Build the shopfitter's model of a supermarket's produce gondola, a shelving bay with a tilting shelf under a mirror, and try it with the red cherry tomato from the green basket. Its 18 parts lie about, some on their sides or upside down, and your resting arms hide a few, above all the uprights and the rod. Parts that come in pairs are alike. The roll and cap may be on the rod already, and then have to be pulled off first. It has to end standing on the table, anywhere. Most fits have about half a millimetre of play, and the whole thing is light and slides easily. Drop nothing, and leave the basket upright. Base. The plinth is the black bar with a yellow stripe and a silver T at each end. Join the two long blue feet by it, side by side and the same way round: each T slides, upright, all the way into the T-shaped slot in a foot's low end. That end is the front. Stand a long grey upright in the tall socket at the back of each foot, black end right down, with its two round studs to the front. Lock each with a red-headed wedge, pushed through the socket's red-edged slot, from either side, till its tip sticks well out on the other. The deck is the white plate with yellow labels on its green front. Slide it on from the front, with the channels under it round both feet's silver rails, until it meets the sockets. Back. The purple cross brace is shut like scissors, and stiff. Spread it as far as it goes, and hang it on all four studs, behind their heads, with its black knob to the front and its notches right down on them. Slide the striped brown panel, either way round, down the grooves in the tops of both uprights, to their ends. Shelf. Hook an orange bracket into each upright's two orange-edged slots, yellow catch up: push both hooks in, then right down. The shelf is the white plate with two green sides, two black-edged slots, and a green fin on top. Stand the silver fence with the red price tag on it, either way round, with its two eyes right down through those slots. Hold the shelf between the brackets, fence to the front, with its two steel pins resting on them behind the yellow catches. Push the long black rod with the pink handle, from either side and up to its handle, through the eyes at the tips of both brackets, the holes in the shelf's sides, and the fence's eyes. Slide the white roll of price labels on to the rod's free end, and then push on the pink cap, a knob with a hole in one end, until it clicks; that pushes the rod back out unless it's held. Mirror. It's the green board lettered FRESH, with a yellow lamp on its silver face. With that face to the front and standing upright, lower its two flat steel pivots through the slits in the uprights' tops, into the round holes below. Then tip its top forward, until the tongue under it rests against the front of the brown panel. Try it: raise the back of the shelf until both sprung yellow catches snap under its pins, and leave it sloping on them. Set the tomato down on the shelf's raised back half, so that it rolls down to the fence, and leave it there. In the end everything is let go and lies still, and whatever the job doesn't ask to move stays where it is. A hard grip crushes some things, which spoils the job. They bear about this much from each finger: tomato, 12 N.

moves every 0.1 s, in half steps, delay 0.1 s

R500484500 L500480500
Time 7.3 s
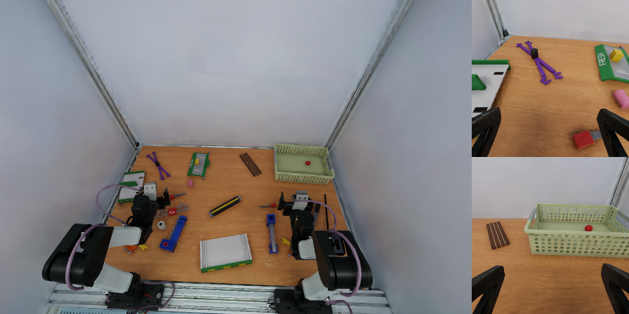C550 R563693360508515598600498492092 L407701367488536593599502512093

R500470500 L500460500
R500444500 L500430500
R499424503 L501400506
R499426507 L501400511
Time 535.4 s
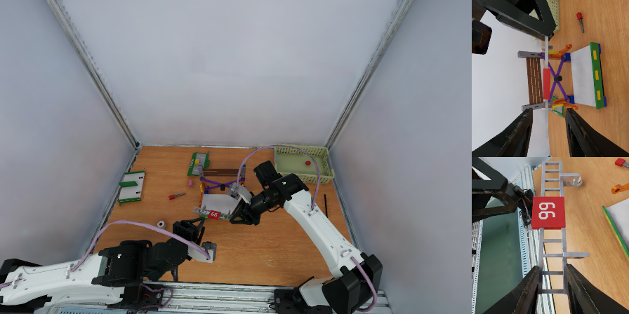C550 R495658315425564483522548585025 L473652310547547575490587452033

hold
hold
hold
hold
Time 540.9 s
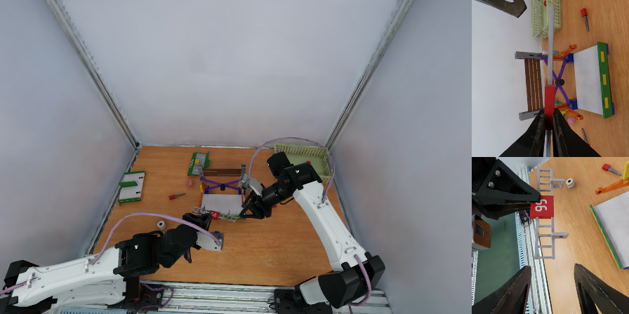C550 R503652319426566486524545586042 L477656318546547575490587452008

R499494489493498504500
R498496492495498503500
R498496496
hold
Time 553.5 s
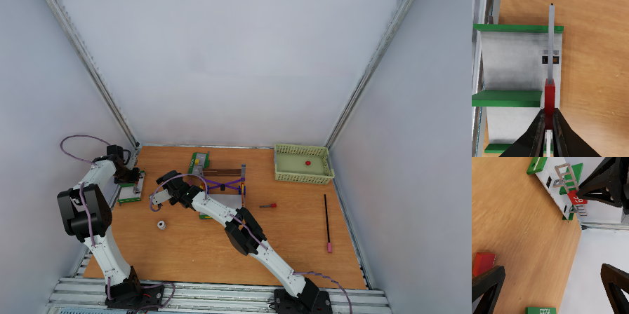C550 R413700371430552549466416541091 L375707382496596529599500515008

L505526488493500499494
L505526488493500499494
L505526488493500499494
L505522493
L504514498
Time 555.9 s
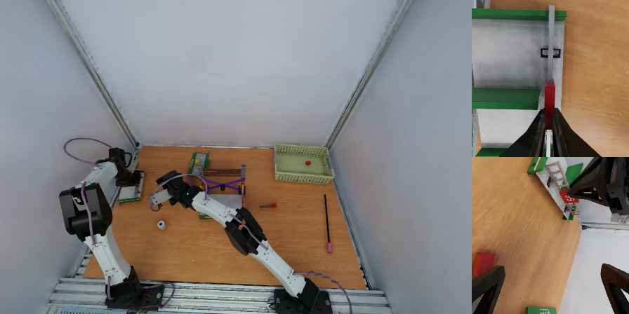C550 R413700371430553548466416542091 L375711380496597526599500515008

L500512500
L499508498
L501508497
L502506499
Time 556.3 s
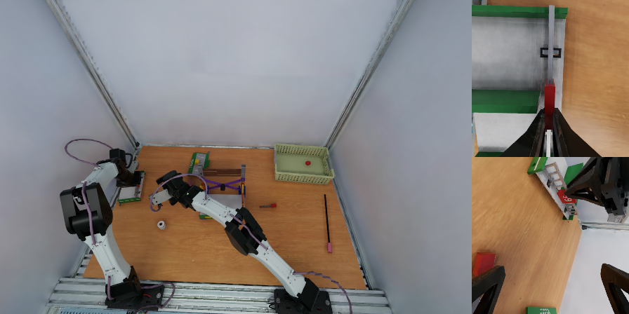C550 R413700371430553548466416542091 L375712380496597526599500515008

L500502500
hold
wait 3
L500500500500500500524
L500500500500500500524
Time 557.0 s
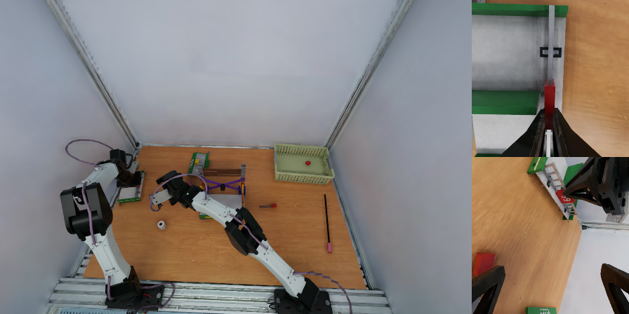C550 R413700371430553548466416542091 L375713380496597526599500515009

L500500500500500500521
hold
hold
hold
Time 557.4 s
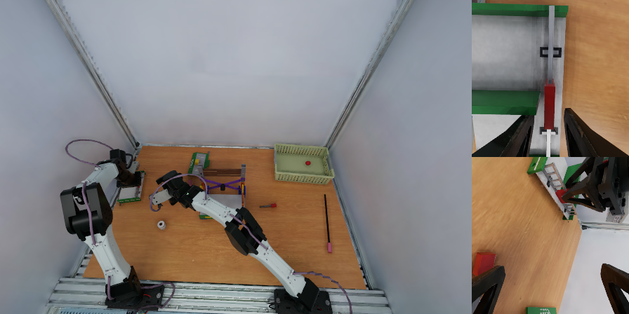C550 R413700371430553548465416541091 L375713380496597526599500515030

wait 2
R507506492502500492500 L501488497
R514512484506498486500 L502478495
R529518464505498475460 L502462490
R542522443503496467460 L503446485
R543496423484496479464 L503434485
R533466410468494495489 L502422490
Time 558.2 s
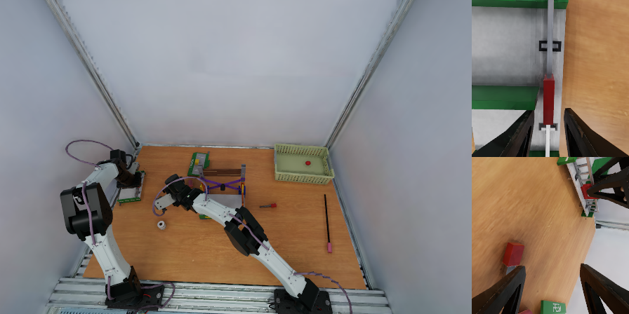C550 R418708367437562547455421542051 L376713379497597523599499515030

R530452407450498509493 L503410485507502501500
R531456406438500515500 L505408475507506501500
R536472401431502514500 L526392455507516501500
R539484400427504512500 L545376440508524498500
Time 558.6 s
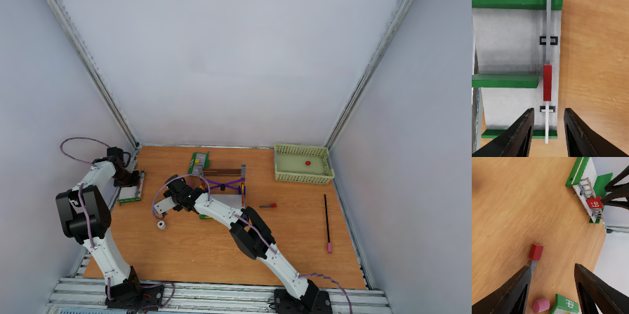C550 R423701355435569533456431557042 L376704376497597524599500513030

R541486399426506510500 L577366427507536496500
R545482401427506507500 L604364419506544494500
R549472401425508508500 L622374410505552493500
R552468397424508507500 L628386400504556491500
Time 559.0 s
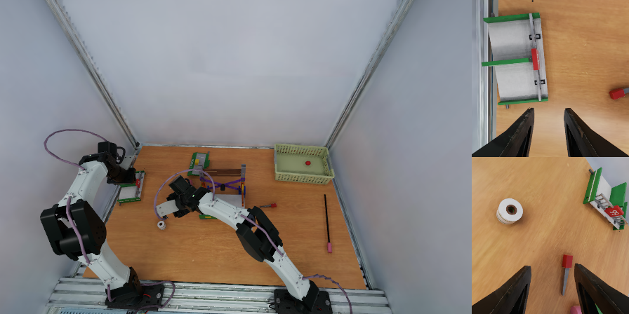C550 R428700343434574513460450577042 L387683368500595531600501497030

R556464393420510504500 L621406383502554492500
R557462390420510502500 L615422375502554495500
R558460387417512501500 L607468377500550496500
R561460386415512498500 L596506383498546496500
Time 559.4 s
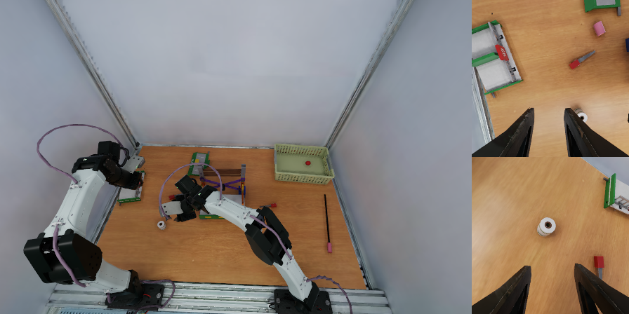C550 R435695332432573494466476591042 L403670353509593534596501471030

R567458396420514495500 L569532409496534497500
R572456409426516492500 L549534435497526499500
R589462446443520487500 L528514471502516499500
R600466476459522483500 L518500491505510497500
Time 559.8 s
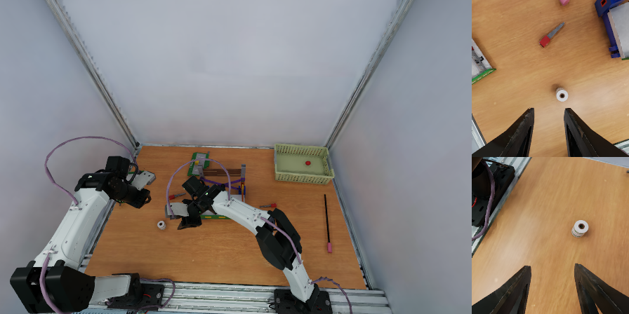C550 R443690322433571479472502596042 L411676341513595529591500459030

R611474500473524478500 L510490502507506496500
R617480507482524475500 L507490501505504497500
R627488504486524469500 L508490498505504497500
R638494503488526465500 L508492498505504497500
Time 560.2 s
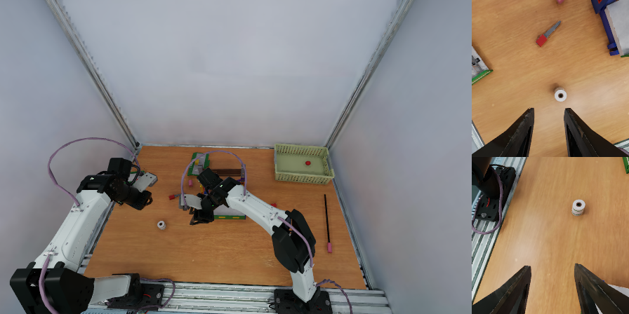C550 R459683326435574482487513598042 L412676341514595529590500457030

R658494499488528461500 L508492498504504495500
R676494494488530456500 L506494499
R678498489488530456500 L504498500
R670502484488528456500
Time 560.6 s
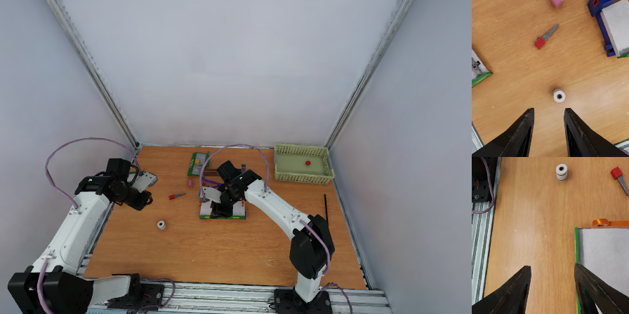C550 R478680331444582491504514599042 L413675340515594531590500456030

R646520490486528465500
R626534498484530470500
R616544508484532474500
R610546514484536479500
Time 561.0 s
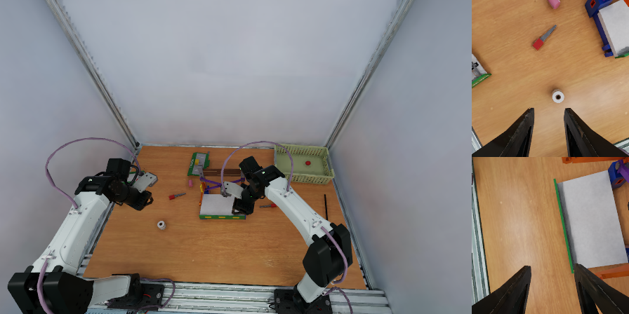C550 R499679335454589498523513596042 L413675340516594531589499455030

R625544517487544480500
R641544518487552480500
R661546513486560478500
R671548510486566478500
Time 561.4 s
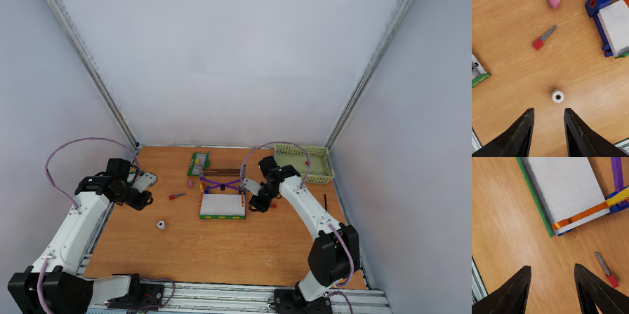C550 R522685341464593505549514586042 L413675340516594531589499455030

R674552495484568479500
R675552483484570479500
R670552466482570480500
R668550453482570480500
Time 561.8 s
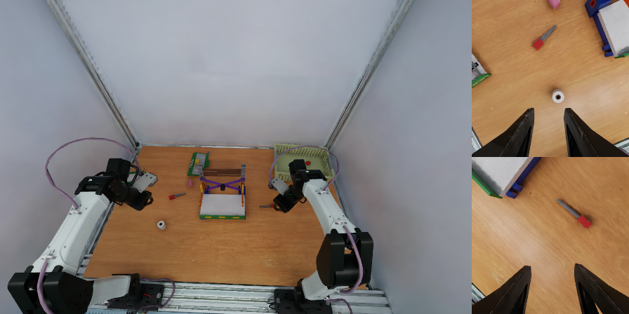C550 R551692342477597510578513561042 L413675340516594531589499455030

R662552434481572481500
R659552419481574481500
R648550400479574482500
R640550389477574483500
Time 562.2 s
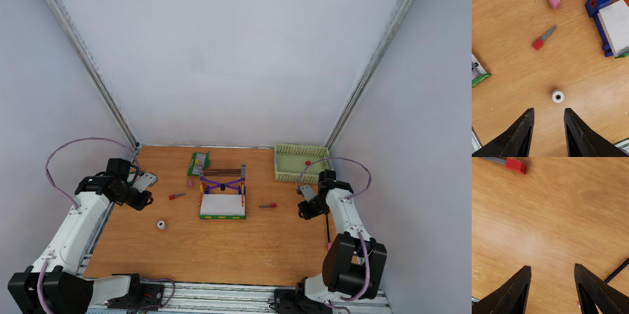C550 R577699333490599510596508526042 L413675340516594531589499455030

R623550378476574485500
R609552369475572486500
R573558391479556491500
R544560417483540493500
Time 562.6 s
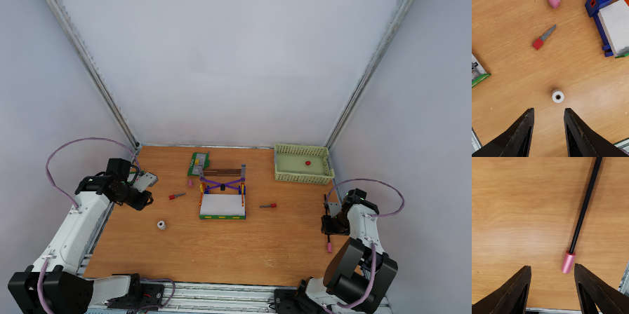C550 R597705315498600503599502487042 L413675340516594530589499455030

R516554453489520497500
R500546475492510498500
R496532484496506500500
R492526484494504501500
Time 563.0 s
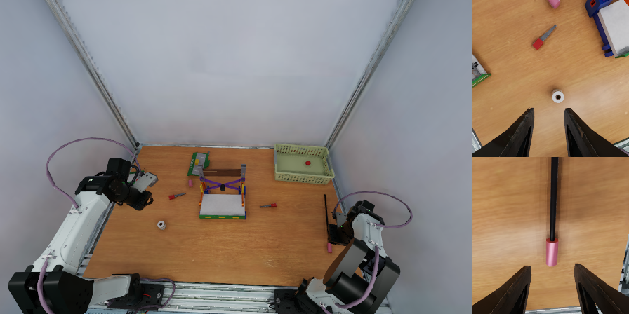C550 R600710311501600501598499480042 L413675340516594530589499455030

R491520482493504504500
R487520480491504505500
R486518478489502506500
R486518478489502506500
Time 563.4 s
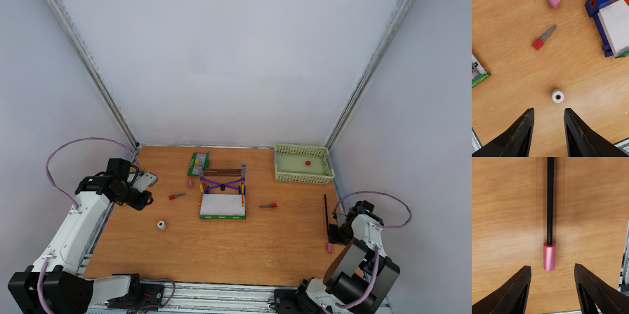C550 R601710312503600502598498480042 L413675340516594530589499455030

R487516480491502505500
R489514483491502505500
R492508489495502503500
R495504496
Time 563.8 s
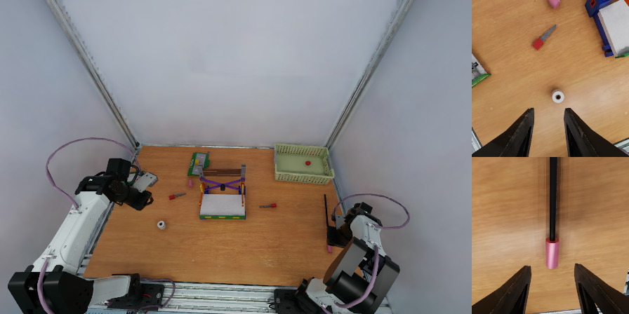C550 R599713310501600499598499479042 L413675340516594530589499455030

R495500496
R496498497
hold
R498514496
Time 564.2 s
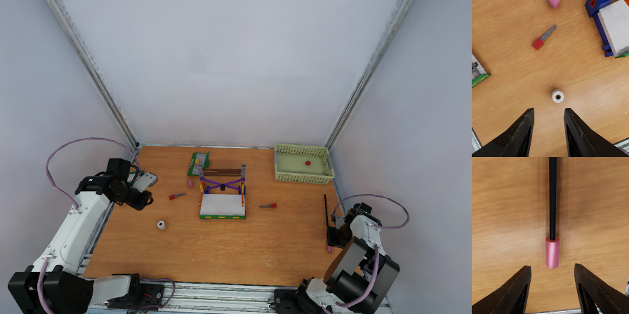C550 R599713309501600498598499478042 L413675340516594530589499455030

R500526496
R501534497
R507526505
R513520511505498497500
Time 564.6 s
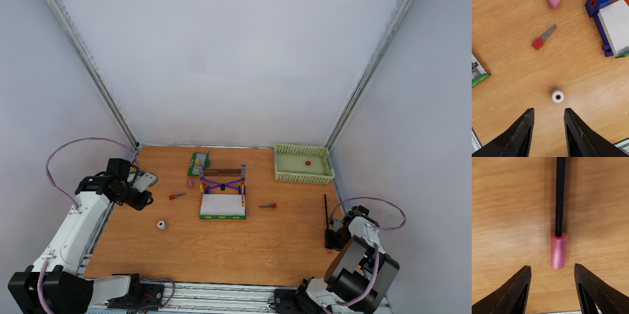C550 R597717307498600495598501478042 L413675340516594530589499455030

R514518513507498496500
R513520511505498497500
R510522510505498497500
R510520510505496497500
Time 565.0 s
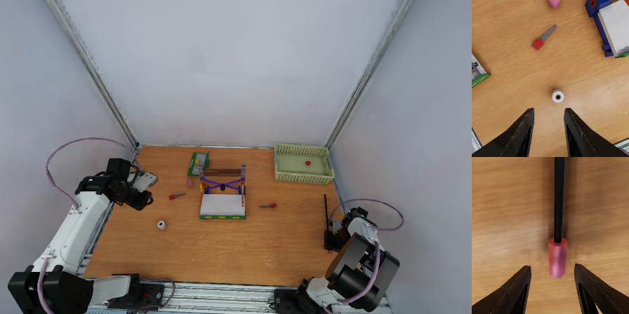C550 R598719307498600495597501477042 L413675340516594530589499455030

R510520510507496496500
R510514510507496496500
R511508512507496496500
R512504514505496497500
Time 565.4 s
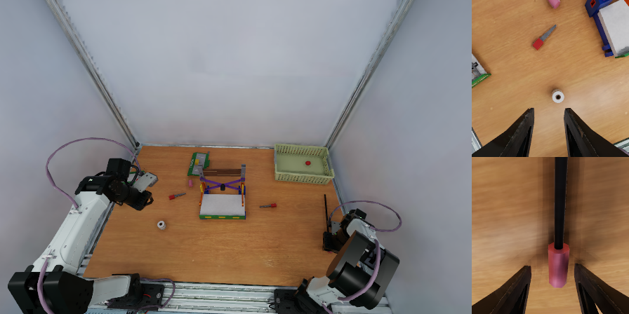C550 R598722307499600496597500477042 L413675340516594530589499455030

R511502512505496497500
R508502511505496497500
R509500513505496497500
R508498511505498497500
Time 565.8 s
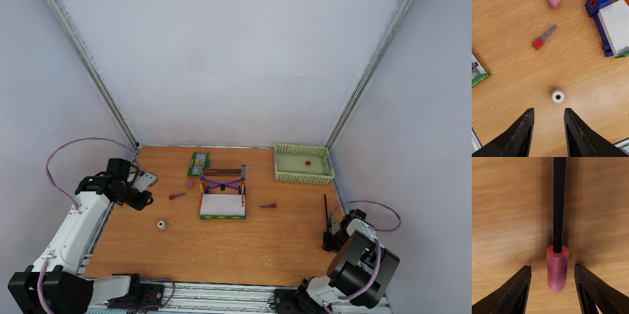C550 R598722307499600496598500478042 L413675340516594530589499455030

R506498508
R504498507
R502498504
hold
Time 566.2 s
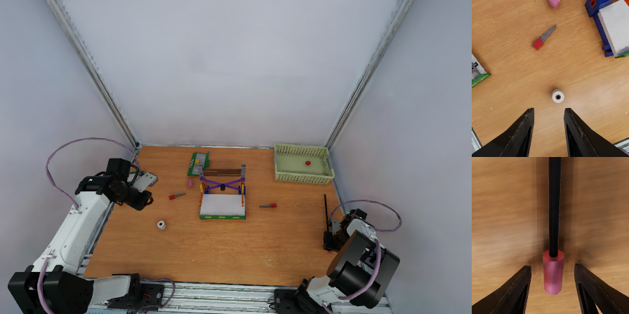C550 R599722308500600497598499479042 L413675340516594530589499455030

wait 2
R501500506
R502500508502500499500
R502500508
R502498508
R504498507
R504498507
R504498507
R504498507
R504498507
R504498507
R503498505
R502498504
hold
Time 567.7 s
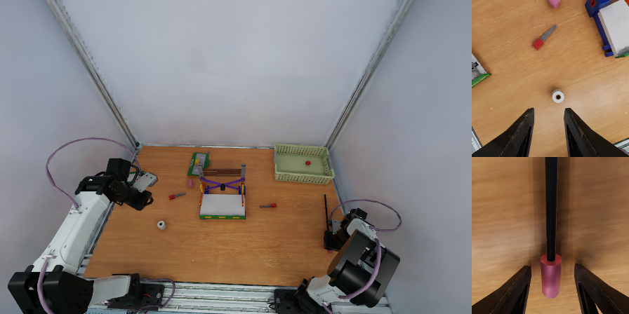C550 R600722309501600498598499479042 L413675340516594530589499455030

hold
hold
R497498499500500500460
R497500499500500500460
R497500499500500500474
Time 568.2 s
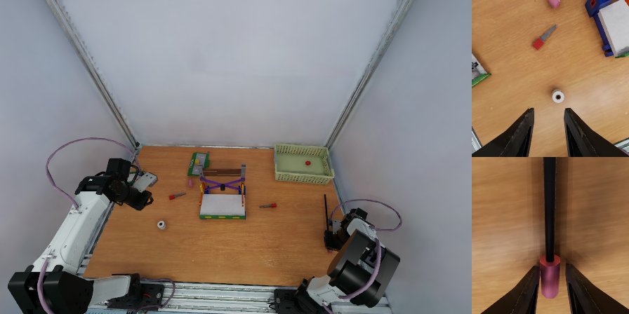C550 R600722309501600498598499478021 L413675340516594530589499455030

R497500499500500500485
R497500499500500500485
R497500499500500500485
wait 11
R498486496
R498474496
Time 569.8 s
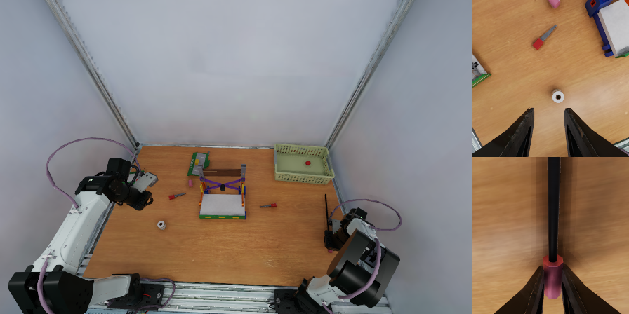C550 R600722309501600499598499478016 L413675340516594530589499455030

R498456496
R499444498
R501440502
R504442503
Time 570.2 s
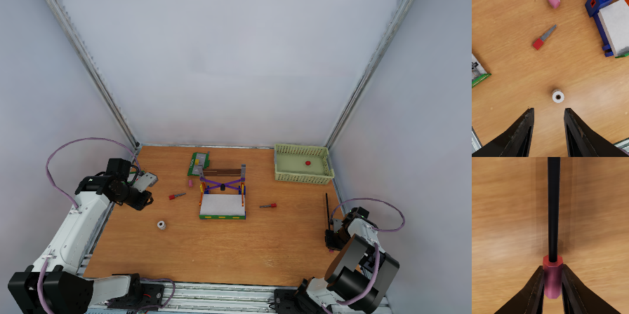C550 R600716309502600500598498478016 L413675340516594530589499455030

R495456478496492505490
R489468458492484506490
R477474424492470511490
R469476396491456514490
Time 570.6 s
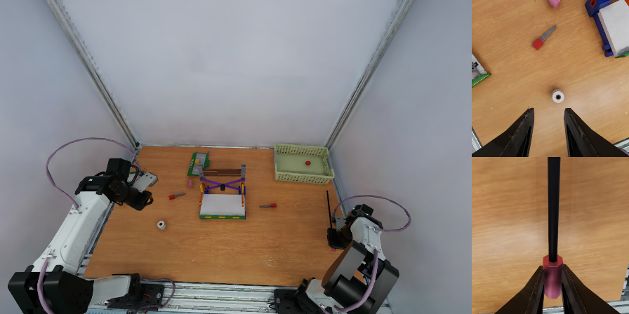C550 R599710306502600499598498483015 L413675340516594530589499455030

R468484415492442515490
R470492448492428515490
R490502528496416514490
R508508587500412509490
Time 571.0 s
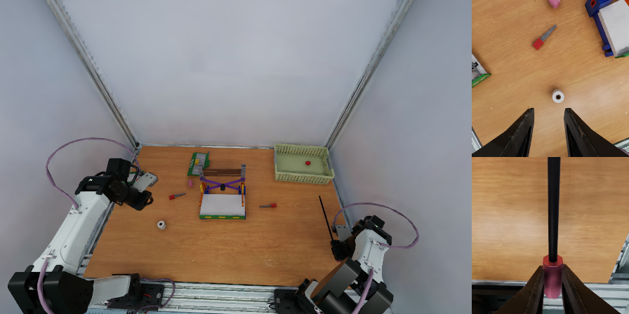C550 R597707297500600498600501508015 L413675340516594530589499455030

R515512635507412505490
R522510660513416500490
R518520647517430498490
R511528630514440497490
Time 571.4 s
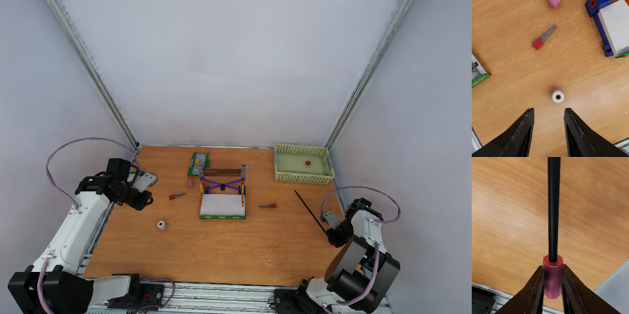C550 R597709314498600498590503544015 L413675340516594530589499455030

R508542587511460499490
R507548555509474500490
R509542534509486500490
R507536521506490499490
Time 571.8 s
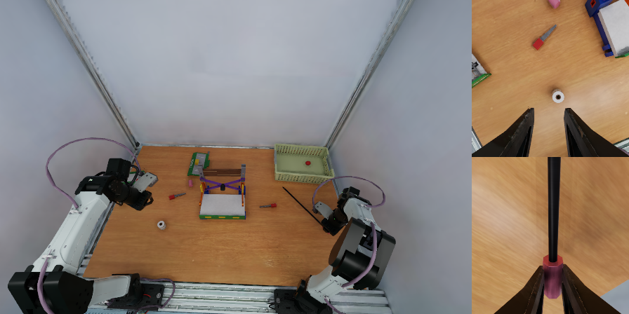C550 R598714327499600501580500561016 L413675340516594530589499455030

R501530511503494501490
R496528502500494504490
R495522498498494505490
R494520497497496506490
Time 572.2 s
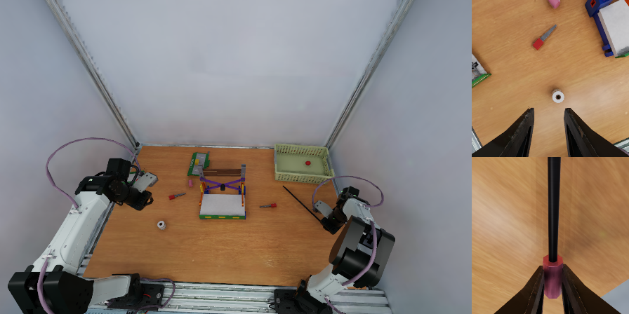C550 R599716329501600505579496562016 L413675340516594530589499455030

R493520495497496506490
R493520495497496506490
R493518495496496505490
R495510496
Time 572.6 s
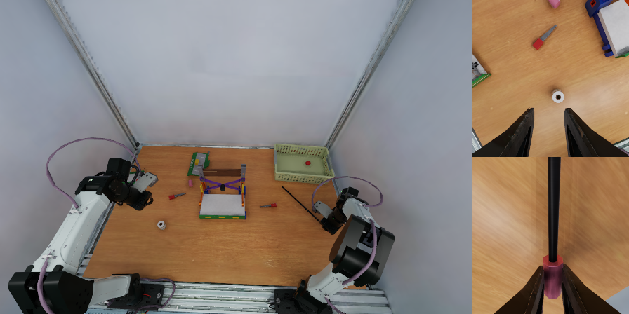C550 R598718329499600504578498563016 L413675340516594530589499455030

hold
hold
hold
hold
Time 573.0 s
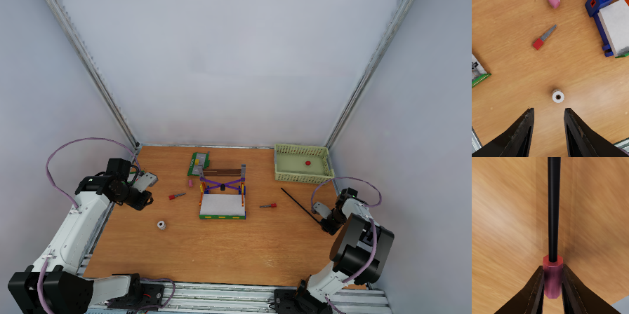C550 R598719329499600503577499564016 L413675340516594530589499455030

R502504499
R502510499
R502514499
R502518499
R502520499
R503516501
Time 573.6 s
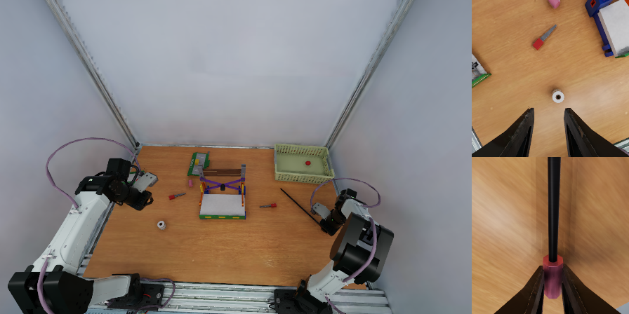C550 R598721328498600503577499564016 L413675340516594530589499455030

R503512501
R504506503
R503502501
hold
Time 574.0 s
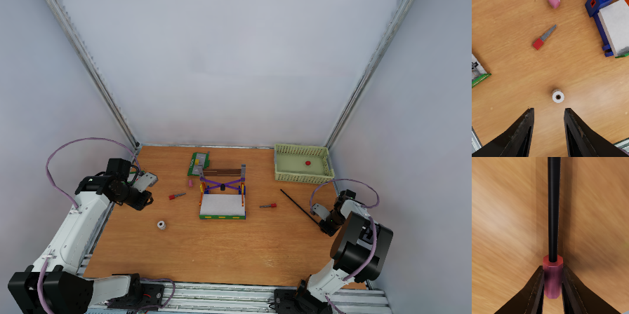C550 R598722329499600503577499564016 L413675340516594530589499455030

hold
R502502499500500500522
R502500499500500500522
R500500500500500500520
hold
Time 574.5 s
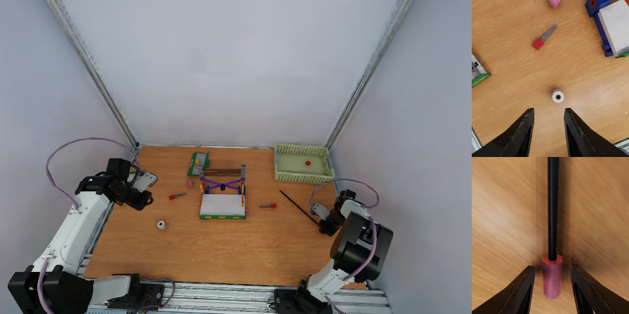C550 R598722329499600503577499564036 L413675340516594530589499455030

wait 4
R502490499
R501478497
R501464497
R501448497
R504438503
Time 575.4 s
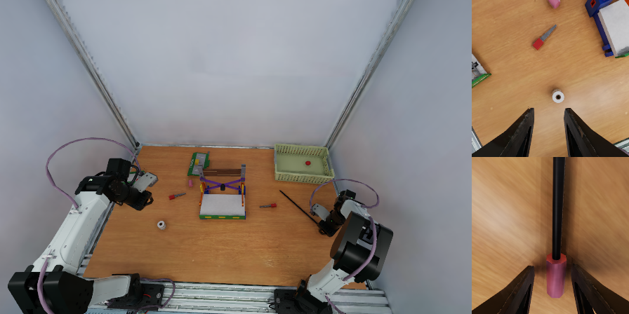C550 R598722328498600502577501564036 L413675340516594530589499455030

R507430510
R501426511503510496500
R493428504499522498500
R478414493496546500505
